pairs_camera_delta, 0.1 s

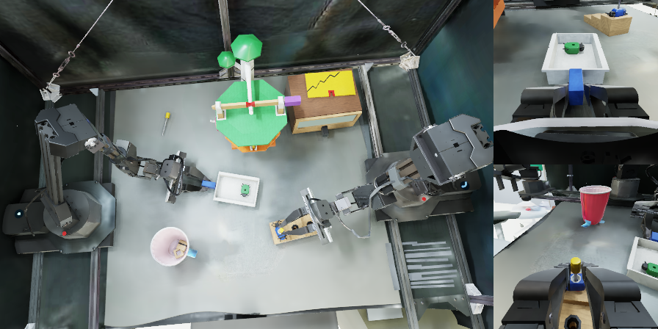R 100 175 925, -89 41 22, -34 -90 28, 11. L -120 60 1031, 94 26 24, -19 94 -28, 16. Camera 1019, -1 -28 -96

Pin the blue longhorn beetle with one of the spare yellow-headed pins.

R: position x=-4 y=+2 z=+3 rotation rx=-0.3 ry=-0.8 rz=+0.2 grip=-11 | L: position x=+0 y=+0 z=+0 rotation rx=-0.1 ry=-0.1 rz=+0.0 grip=-16
